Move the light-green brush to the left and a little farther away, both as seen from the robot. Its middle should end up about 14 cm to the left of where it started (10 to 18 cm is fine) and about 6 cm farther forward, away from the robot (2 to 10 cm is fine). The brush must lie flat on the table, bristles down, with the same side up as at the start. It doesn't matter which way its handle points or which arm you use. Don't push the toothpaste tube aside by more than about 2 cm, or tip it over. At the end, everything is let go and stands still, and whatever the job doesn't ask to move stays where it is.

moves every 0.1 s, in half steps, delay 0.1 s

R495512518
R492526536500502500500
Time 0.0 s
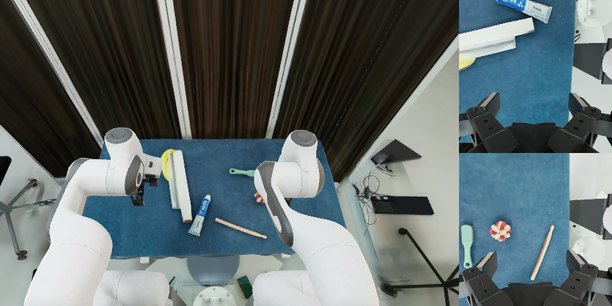C556 R554736364499600499503499400085e559651246 L431737361498600498501498400085e433651244

R481552575500504500500
R472578606498506500500
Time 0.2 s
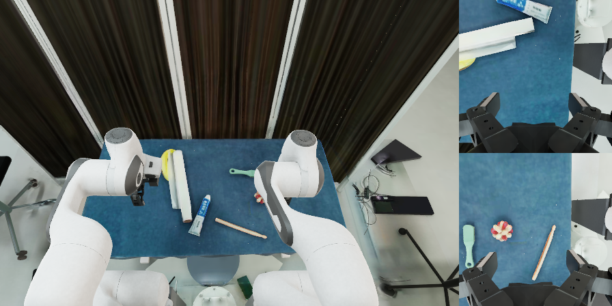C556 R554738367500600501503501400085e558650249 L431737361498600498501498400085e433651244

R464600632496508500495
R457614646494510500495
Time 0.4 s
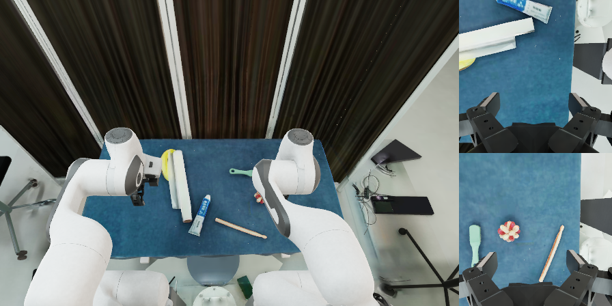C556 R553743374500600503502503400083e558647257 L431737361498600498501498400085e433651244

R455620654492510502494
R453624655494512502500
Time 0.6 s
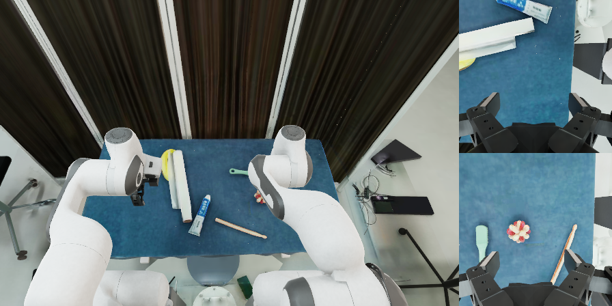C556 R551751384501600502500502400079e557644271 L431737361498600498501498400085e433651244

R455626654494512502494
R455628652496512502500
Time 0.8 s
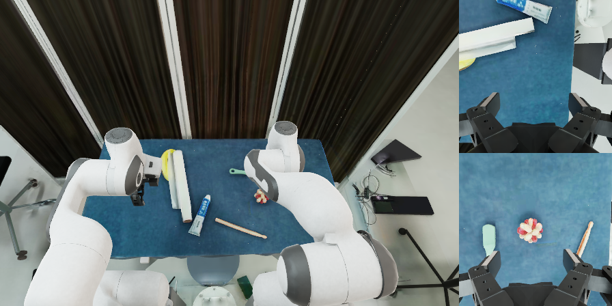C556 R548759394500600501498501400076e556644286 L431737361498600498501498400085e433651244

R459628644496510500494
R462628638496510500500
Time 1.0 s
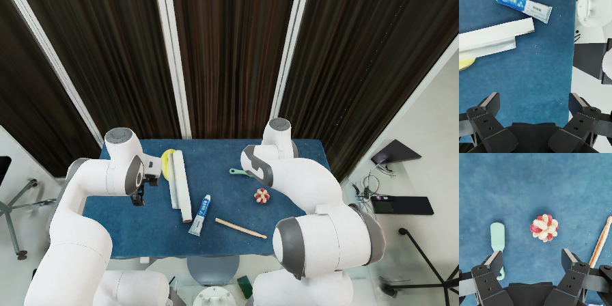C556 R545767403500600500495500400072e555646299 L431737361498600498501498400085e433651244

R469622620498508498500
R474616607498508498500
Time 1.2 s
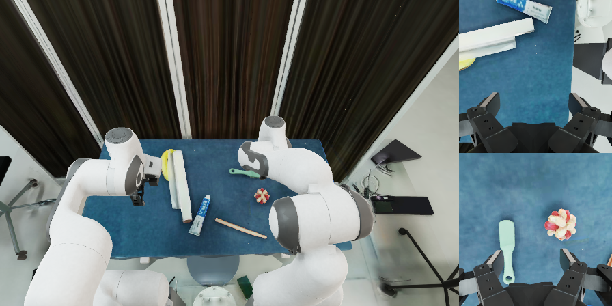C556 R543776411499600500494500400070e555650311 L431737361498600498501498400085e433651244

R479600583500506498500
R484588567
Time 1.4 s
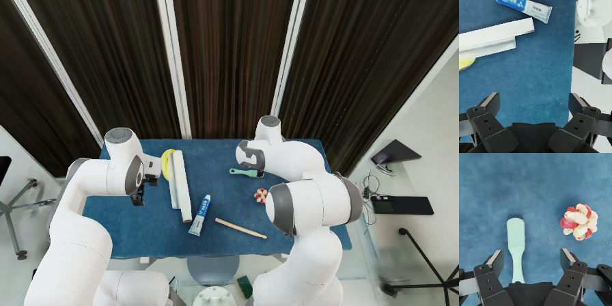C556 R541783417499600499492499400070e554654320 L431737361498600498501498400085e433651244

R489566549
R492548538
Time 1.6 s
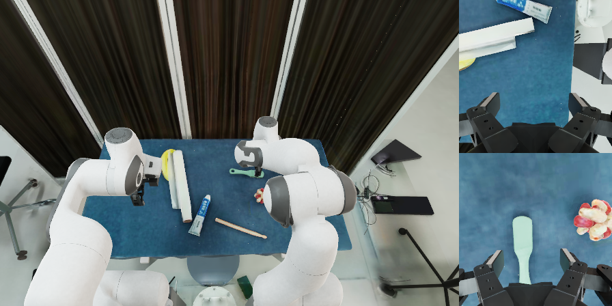C556 R541789420499600499492499400070e554657325 L431737361498600498501498400085e433651244

R494530528
R495518520
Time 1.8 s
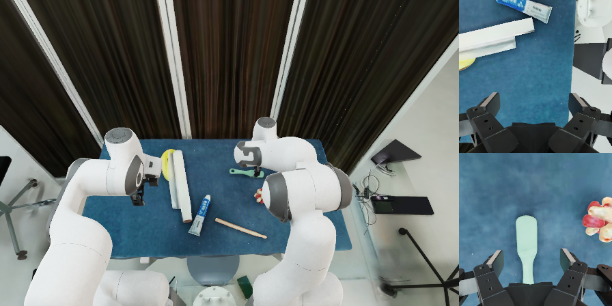C556 R540791421499600498492498400070e554659328 L431737361498600498501498400085e433651244

R497510516
R497508512
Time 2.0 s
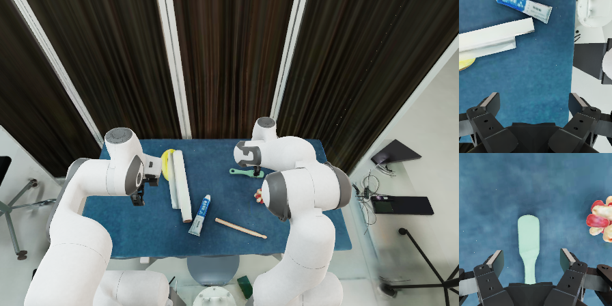C556 R540791422499600499492498400070e553659328 L431737361498600498501498400085e433651244

R497508510
R497510510
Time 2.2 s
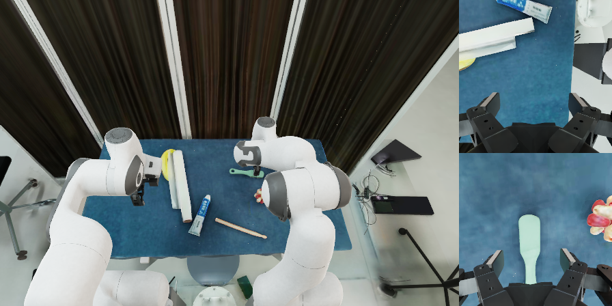C556 R540791422499600499492499400070e553659328 L431737361498600498501498400085e433651244

R498510508
R500508506
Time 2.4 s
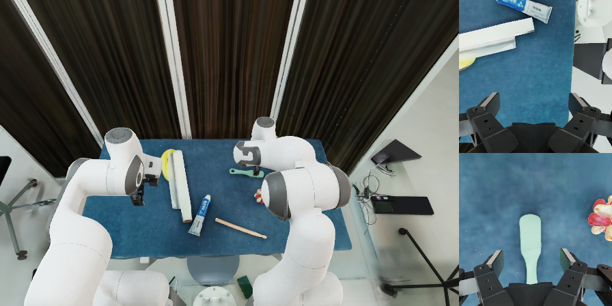C556 R540792423500600499491499400070e553659329 L431737361498600498501498400085e433651244

R502506504
R504502504
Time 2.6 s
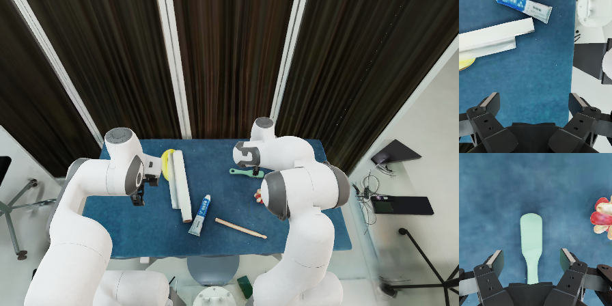C556 R539792423500600499491499400070e553660329 L431737361498600498501498400085e433651244

hold
hold
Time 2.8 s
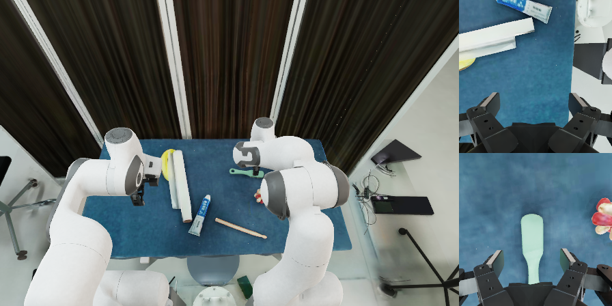C556 R540793424500600500491500400070e553660330 L431737361498600498501498400085e433651244

hold
hold
